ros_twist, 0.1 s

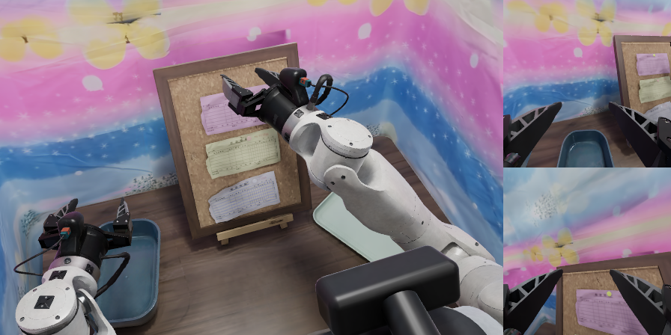R 555 -2 428, 93 36 2, 35 -90 -27, 82. L 456 306 278, 94 -25 -23, -26 -97 -2, 82. Camera -53 163 926, 61 -19 -77, -29 -96 0

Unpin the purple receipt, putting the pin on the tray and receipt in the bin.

right_twist: {linear: {x: 0.003, y: 0.042, z: -0.067}, angular: {x: -0.23, y: 0.33, z: -0.20}}
right_gripper: {position: 0.082}
left_twist: {linear: {x: 0.000, y: 0.000, z: 0.000}, angular: {x: 0.00, y: 0.00, z: 0.00}}
left_gripper: {position: 0.082}
